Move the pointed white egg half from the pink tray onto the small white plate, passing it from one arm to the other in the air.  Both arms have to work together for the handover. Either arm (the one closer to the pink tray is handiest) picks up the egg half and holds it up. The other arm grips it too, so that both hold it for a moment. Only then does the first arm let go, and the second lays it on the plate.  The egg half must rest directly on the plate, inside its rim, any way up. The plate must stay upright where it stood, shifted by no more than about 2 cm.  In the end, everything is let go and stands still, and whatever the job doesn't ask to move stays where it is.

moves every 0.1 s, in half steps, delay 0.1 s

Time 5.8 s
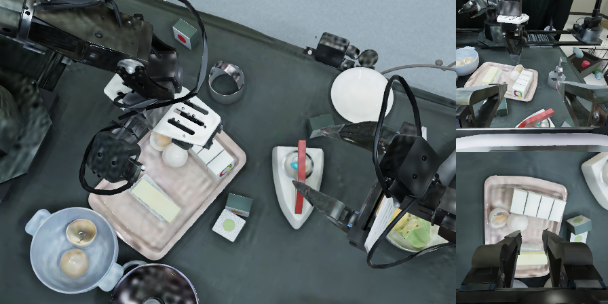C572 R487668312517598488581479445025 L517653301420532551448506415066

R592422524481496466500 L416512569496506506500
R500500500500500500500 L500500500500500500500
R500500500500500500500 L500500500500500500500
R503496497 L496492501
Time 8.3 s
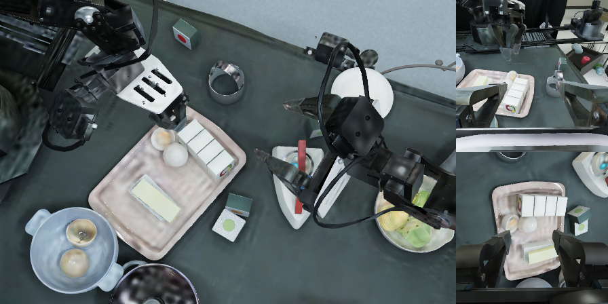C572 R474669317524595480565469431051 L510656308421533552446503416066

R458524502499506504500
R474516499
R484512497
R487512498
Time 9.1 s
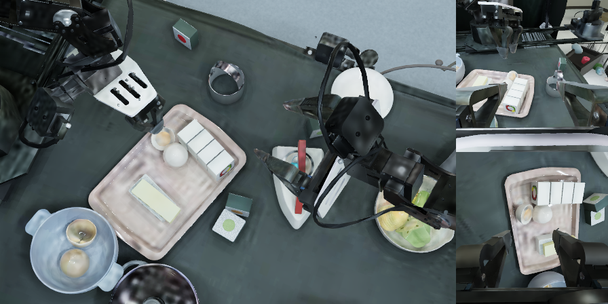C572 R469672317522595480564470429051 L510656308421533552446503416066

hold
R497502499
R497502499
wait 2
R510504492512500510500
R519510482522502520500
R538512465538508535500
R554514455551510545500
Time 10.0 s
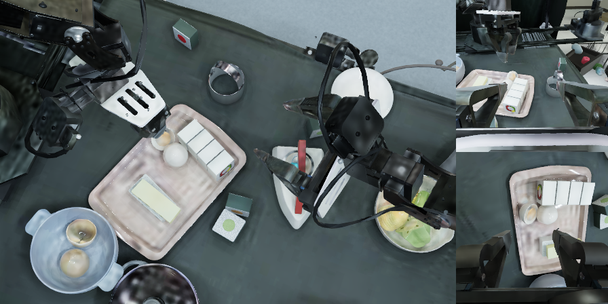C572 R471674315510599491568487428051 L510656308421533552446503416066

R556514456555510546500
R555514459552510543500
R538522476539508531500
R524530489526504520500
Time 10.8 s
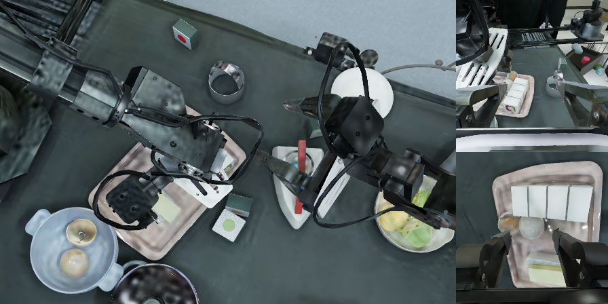C572 R479686309478594526561533428051 L510656308421533552446503416066

R495520508
R495520508
R498512507
R498504505
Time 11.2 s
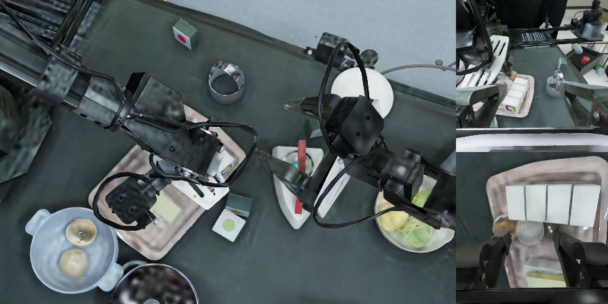C572 R478690309479594526561533428051 L510656308421533552446503416066

R499500504
R499498504
R499498504
R499498504
R499498504
hold
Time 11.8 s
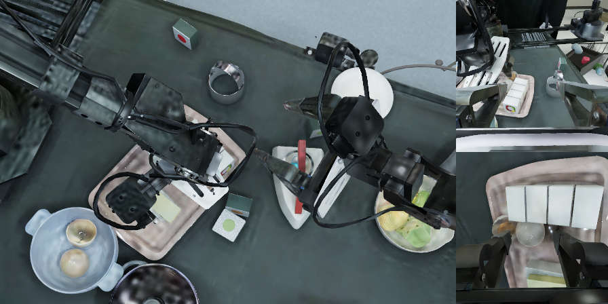C572 R478690310479594526561534428051 L510656308421533552446503416066

hold
hold
hold
R500500500500500500473
R500498500500500500473
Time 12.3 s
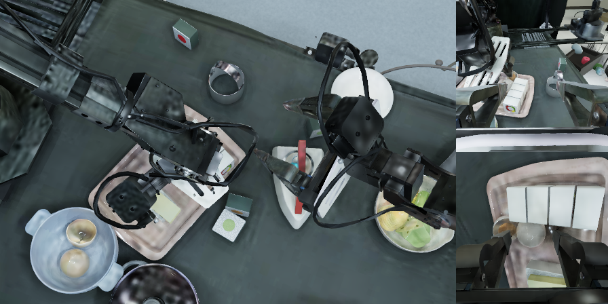C572 R478690310478594526561534428037 L510656308421533552446503416066

R500498500500500500485
R502498499500500500491
R502498499499500498491
R502500499499500498491
hold
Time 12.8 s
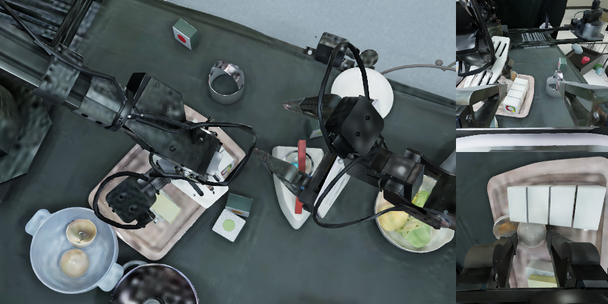C572 R478690310478594526561534428035 L510656308421533552446503416066

hold
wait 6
R499480498494498494490
R501462497486494486490
R504442499481490477490
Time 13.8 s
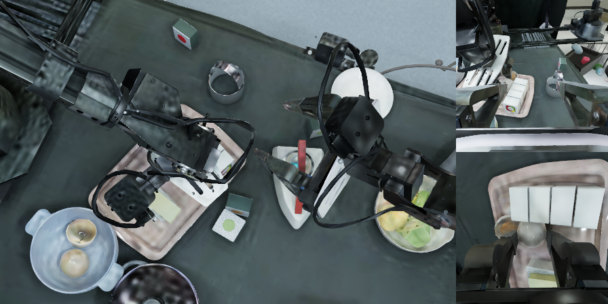C572 R478685310484596521565527429034 L510656308421533552446503416066

R503432497478488474490
R513428500472486470490
R523428504469486469490
R548432515467484463490
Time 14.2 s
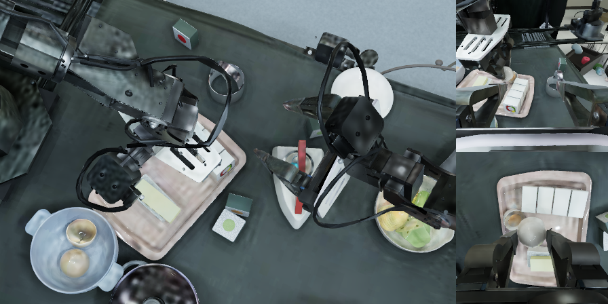C572 R480674310499600507573505432034 L510656308421533552446503416066

R564438519467482461490
R575440524464480460490
R583438523464480460490
R575444519471484466490 L483502511
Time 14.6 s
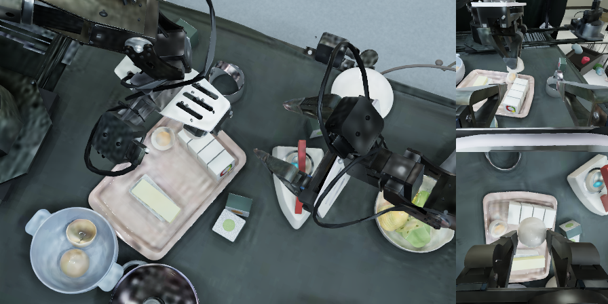C572 R490664315521597487577475442034 L510656308421533552446503416066

R562454514477488472490 L468504522499500503500
R540470505487492481490 L450510533
R526480497494496489490 L443516536499500504500
R517488494498500494490 L445518537
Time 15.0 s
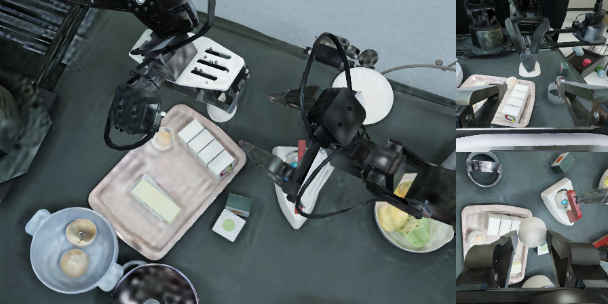C572 R496659317533593481577462449034 L503657312420531552446503416066

R513492495 L453520534
R515492495 L463514528
R513492495 L472512523
R511492496 L484508514
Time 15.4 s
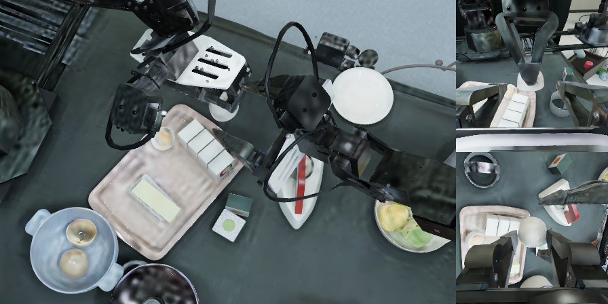C572 R497658317534592480577461449034 L496659317420530552446503416066

R508498497 L493502509
R506500498 L498502505
R504502499 L498500505
R500504500 L499502504
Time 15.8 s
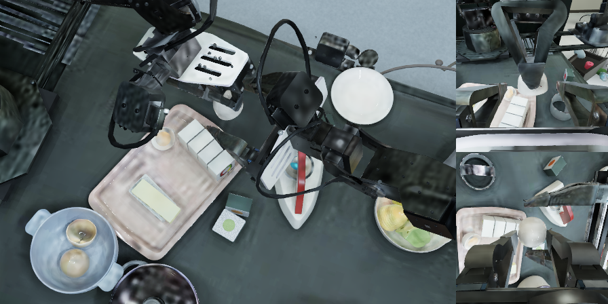C572 R498657317535592480576460449034 L495660317420530552446503416066

R499506498
hold
hold
hold
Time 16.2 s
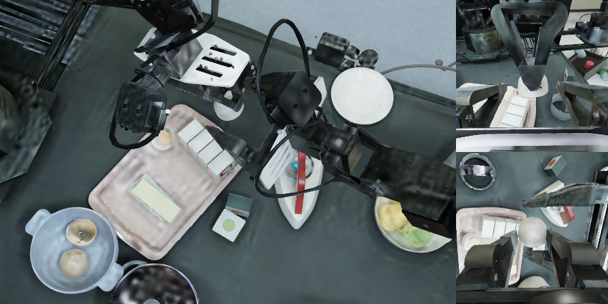C572 R498658317534592480576460449034 L495660318420531552446502416066

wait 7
L500500500499500498460
L500500500500500500460
L500498500500500500473
L500496500500500500492
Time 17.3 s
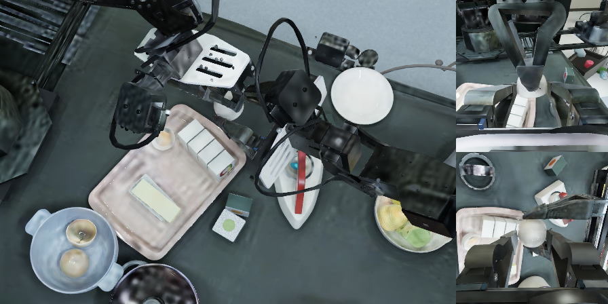C572 R498658317534592480576460449034 L495660318420531552446502416034

L500496500500500500492
L500498500500500500492
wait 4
R498500501498500501520
R498500501498500501520
R501498502500500500514
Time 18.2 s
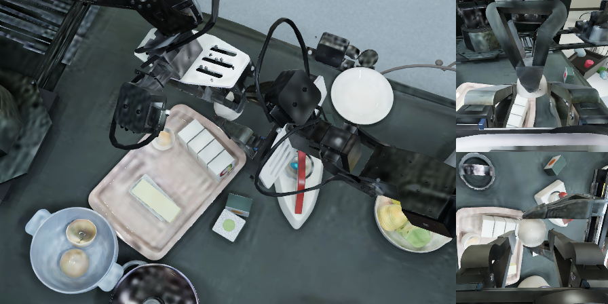C572 R498658316534592480576460449052 L495660318420531552446502416034

R499500503
hold
L498496501
hold
R493482505
R486462509
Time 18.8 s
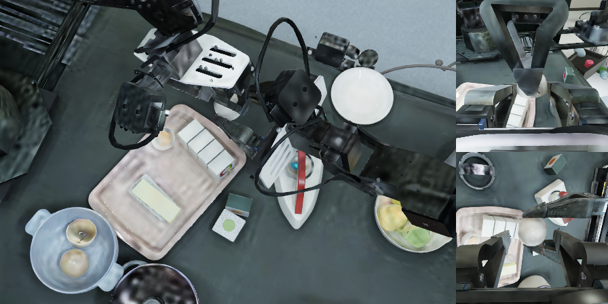C572 R497657316533592480576461448053 L495660318420531552446502416034

R474432516
R468406524
R448410534501496496500 L524502508499504496490
R433424537 L551502518495508493490
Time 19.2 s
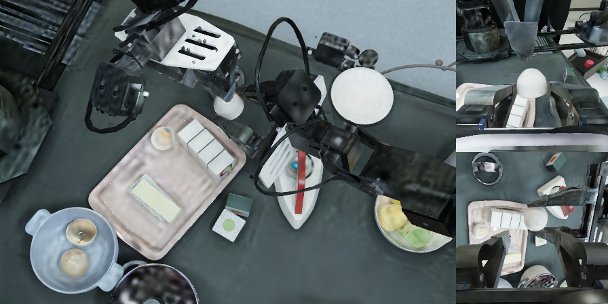C572 R491646319532592479576462448053 L495659318421531552446502416034

R440448533 L597512533491516486490
R448468525 L629520545487522481490
R468488512 L646522551482528479490
R482498504 L652524549479530478490
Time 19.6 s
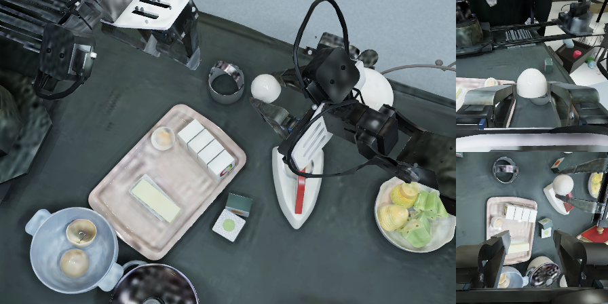C572 R482638324534592480576461448053 L514659326430540559436502423034

R492502501 L653528547479530478490
R496504501 L650532543479528478490
R497502503 L632554535481526482490
L615570530482524485490
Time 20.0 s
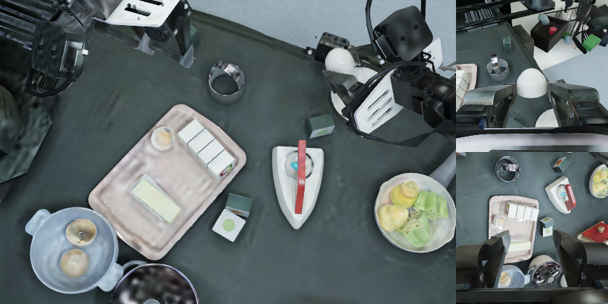C572 R481639324534592480576461448053 L539661335447553566423502436034

L572598512485514488490
L543618501488508491490
L519624493492502495490
L511616490494500496490
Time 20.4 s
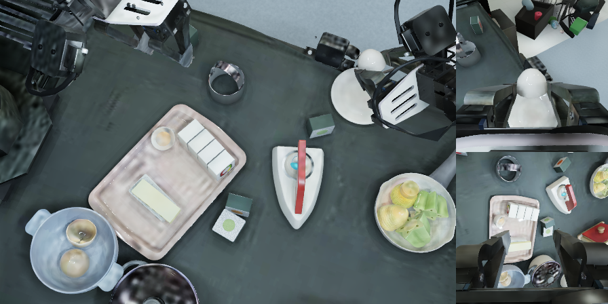C572 R481639324534592480576461449053 L548675338453558567419501442034

L510594488494500496490
L509574488494500496490
L509550488496500495490
L510538486494500496490
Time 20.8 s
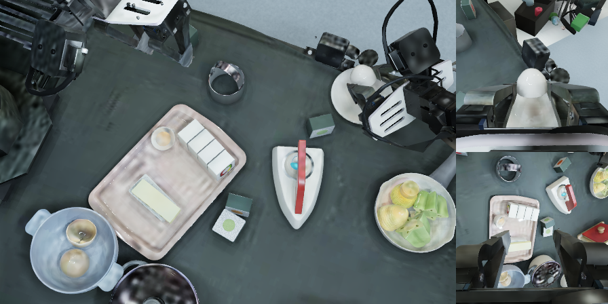C572 R481639324534592480576461449053 L548684339453558567419501442034

L510532486494500496490
L510530486494500496490
L510530486494500496490
L510530486494500494490
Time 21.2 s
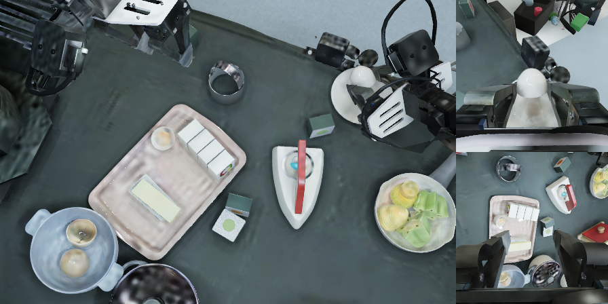C572 R481639324534592480576461449053 L548686338453559566419501442034

L507520489
L504514492
L500508494
L501504496
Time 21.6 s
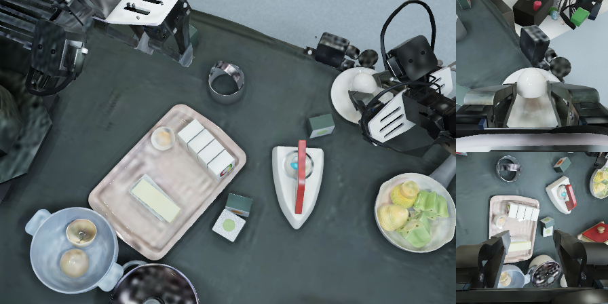C572 R481639324534592480576461449053 L549688337454560566418501442034

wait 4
L498504501
L501508502
L501510502
L498506501
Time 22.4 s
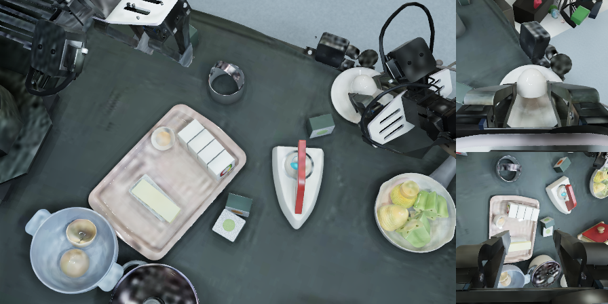C572 R481639324534592480576461449053 L549689337455561565418501442034

L498504501501500502518
L497502499503498501518
L500502500501500502513
hold
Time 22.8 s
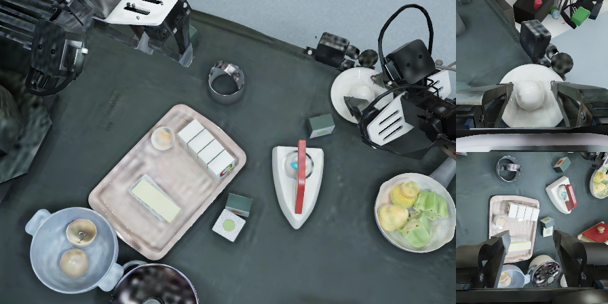C572 R481639324534592480576461449053 L549690337454560565419502442051

hold
hold
hold
L503484497
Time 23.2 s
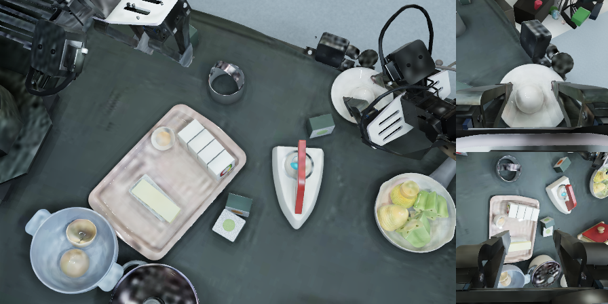C572 R481639324534592480576461449053 L549690337454560565419501442051

L505464492
L513434483
L518416474
L524406466
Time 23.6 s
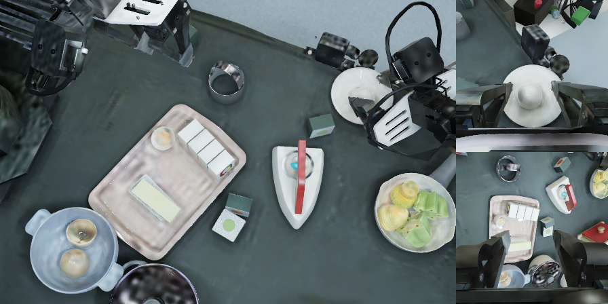C572 R481639324534592480576461449053 L552680333454560565419501442051

L528406460
L526426465
L520444474
L512470485
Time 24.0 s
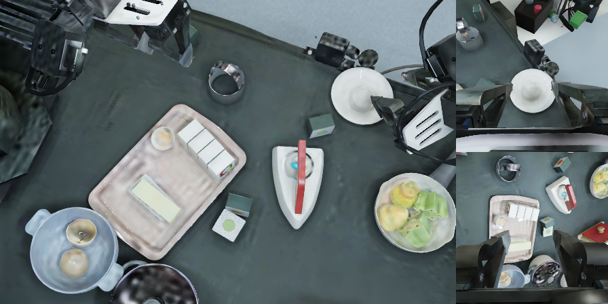C572 R481639324534592480576461449053 L555669328454560565419501442051

L505486496
L502496499
L500494500
L501494502
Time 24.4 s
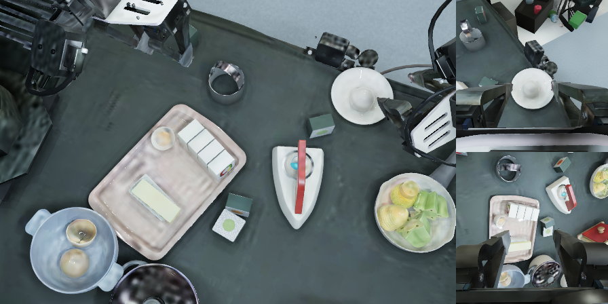C572 R481639324534592480576461449053 L556668327454560565419501442051

L501494502
L501496502
L501496502
hold
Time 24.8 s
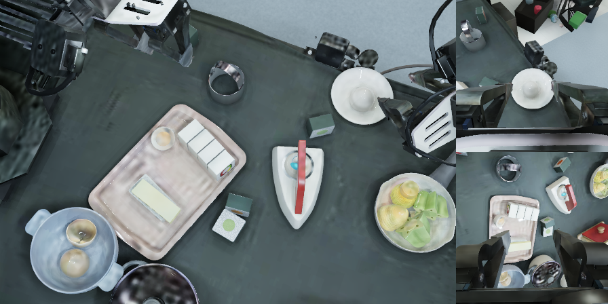C572 R481639324534592480576461449053 L556667327454560565419501442051

L501496502
hold
hold
hold
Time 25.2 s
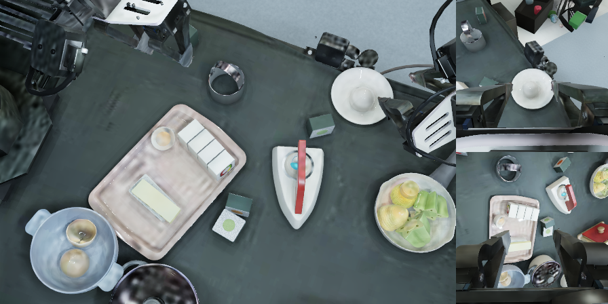C572 R481639324534592480576461449053 L556667327454560565419501442051

hold
hold
hold
hold
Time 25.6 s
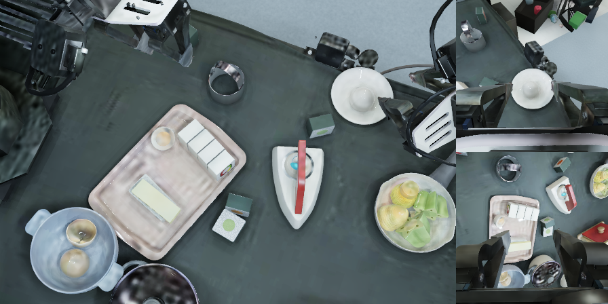C572 R481639324534592480576461449053 L556667327454560565419501442051

hold
hold
hold
